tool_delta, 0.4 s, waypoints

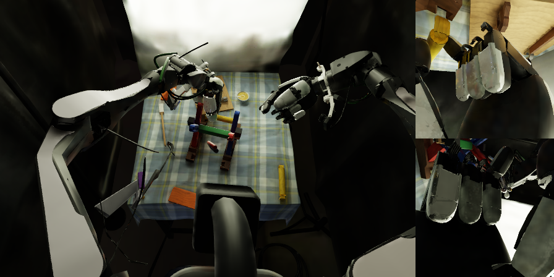R 161 526 394, -90 -40 -17, 43 -86 -26, 30, tips 44 100 68, 46 44 73, 24 75 6, 38 73 -9, 50 73 -26. L 28 715 498, 61 60 -52, 25 48 84, 16, tips 39 -93 70, 39 -50 72, 23 -73 11, 38 -73 -4, 48 -73 -18. Camera 755, 1 86 50, 100 -1 0

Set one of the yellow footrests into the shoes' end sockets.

R500500499500501500506t500500500i500501500 L502500499498497504484t500500500i500501500m500500500
